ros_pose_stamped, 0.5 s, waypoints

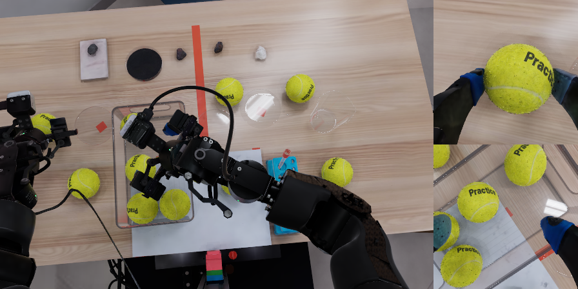R 283 96 120, 28 48 -83, 82 -56 -4, 91. L 379 350 38, 54 15 -83, 12 -99 -10, 62. Camera 128 -10 816, 22 -2 -97, -9 -100 0
right_pose: {position: {x: 0.2827, y: 0.0963, z: 0.1199}, orientation: {x: -0.849, y: -0.441, z: -0.247, w: 0.155}}
right_gripper: {position: 0.0909}
left_pose: {position: {x: 0.3790, y: 0.3503, z: 0.0378}, orientation: {x: -0.955, y: -0.040, z: -0.287, w: 0.067}}
left_gripper: {position: 0.0620}

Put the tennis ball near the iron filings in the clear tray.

right_pose: {position: {x: 0.3194, y: 0.0298, z: 0.1285}, orientation: {x: -0.867, y: -0.422, z: -0.247, w: 0.092}}
right_gripper: {position: 0.0918}
left_pose: {position: {x: 0.3706, y: 0.3403, z: 0.0581}, orientation: {x: -0.955, y: -0.009, z: -0.292, w: 0.053}}
left_gripper: {position: 0.0475}
